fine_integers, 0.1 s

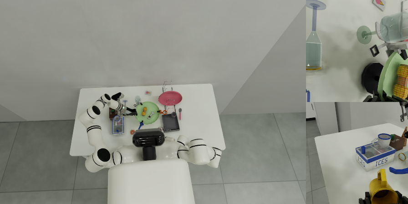R 224 43 94, 37 74 -56, 90 -44 0, 49. L 405 88 114, 0 -55 -84, 1 -84 55, 6. Camera -187 -10 1438, 46 -3 -89, -9 -100 -1
22387,4341,9396,-20492,-12675,-10809,4947,40487,8760,11389,25606,93,21,568

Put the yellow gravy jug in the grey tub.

20621,301,10173,-21368,-14094,-8117,776,40471,8756,11389,25606,96,20,0
